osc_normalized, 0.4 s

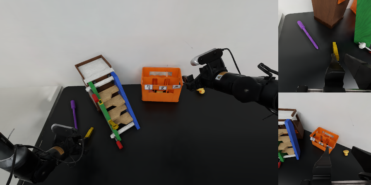R 426 -146 255, 79 31 -52, 42 -90 9, 66. L 284 300 42, 68 -21 -70, -29 -96 1, 30. Camera 27 36 628, 65 3 -76, -1 -100 -4

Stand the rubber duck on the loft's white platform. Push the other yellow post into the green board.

[-0.081, -0.171, 0.048, 0.289, 0.181, -0.328, -0.33, 0.000, 0.000, 0.000, 0.000, 0.000, 0.000, 0.39]
